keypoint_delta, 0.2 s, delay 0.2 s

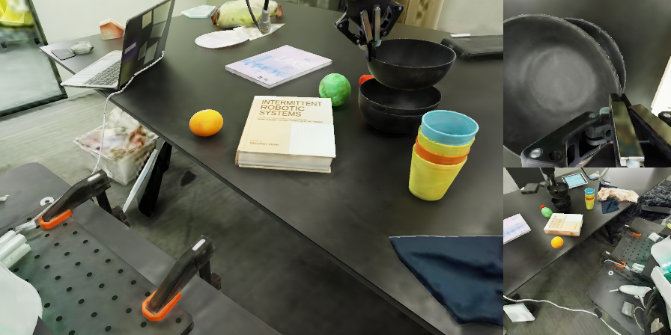R 233 244 703, 23 97 2, -97 23 -8, 4. Camera 410, -2 60 80, 100 3 0

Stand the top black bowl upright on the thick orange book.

R497495498493501499502499500
